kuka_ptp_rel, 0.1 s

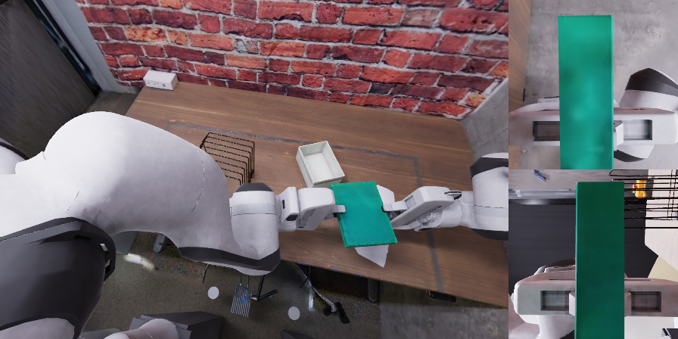R joints -38 24 9 -124 52 71 -18, 412 -275 234, -21 98 0, 0 0 -100, 14. L joints 3 15 -37 -142 -130 114 122, 387 -162 233, 21 -98 0, 0 0 100, 14. Camera 146 4 791, 50 9 -86, 19 -98 0

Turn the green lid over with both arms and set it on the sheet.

R: PTP_REL {A1 0.61, A2 0.08, A3 -0.78, A4 0.11, A5 0.00, A6 -0.14, A7 10.40}
R: GRIP(9.2)
L: PTP_REL {A1 0.37, A2 0.07, A3 -0.36, A4 -0.01, A5 0.05, A6 0.07, A7 -10.52}
L: GRIP(8.4)
